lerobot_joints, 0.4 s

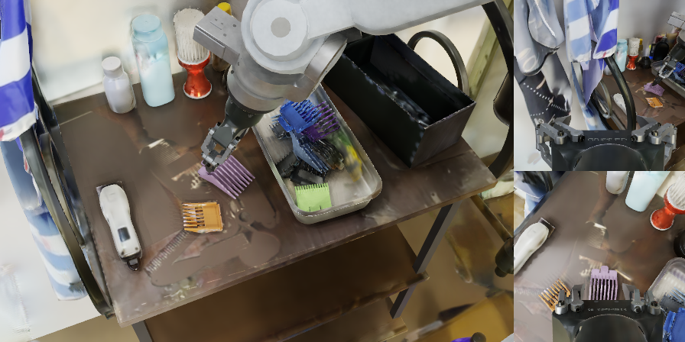R joints -149 -89 94 80 143 -37 39, 519 143 55, 26 21 -94, 63 -78 0, 60. L joints 141 -54 -114 -122 -52 34 52, 304 464 235, 77 -29 -56, -37 -93 -3, 102. Camera 23 252 703, 56 -19 -81, -32 -95 0
{"right_j1.pos": -149.0, "right_j2.pos": -88.7, "right_j3.pos": 94.4, "right_j4.pos": 79.9, "right_j5.pos": 142.8, "right_j6.pos": -36.9, "right_j7.pos": 39.5, "right_grip.pos": 59, "left_j1.pos": 141.1, "left_j2.pos": -53.8, "left_j3.pos": -113.7, "left_j4.pos": -122.3, "left_j5.pos": -51.6, "left_j6.pos": 33.7, "left_j7.pos": 51.7, "left_grip.pos": 100}

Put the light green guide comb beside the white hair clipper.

{"right_j1.pos": -141.3, "right_j2.pos": -86.7, "right_j3.pos": 86.9, "right_j4.pos": 82.6, "right_j5.pos": 126.1, "right_j6.pos": -41.5, "right_j7.pos": 14.3, "right_grip.pos": 60, "left_j1.pos": 141.1, "left_j2.pos": -53.8, "left_j3.pos": -113.7, "left_j4.pos": -122.3, "left_j5.pos": -51.6, "left_j6.pos": 33.7, "left_j7.pos": 51.7, "left_grip.pos": 100}
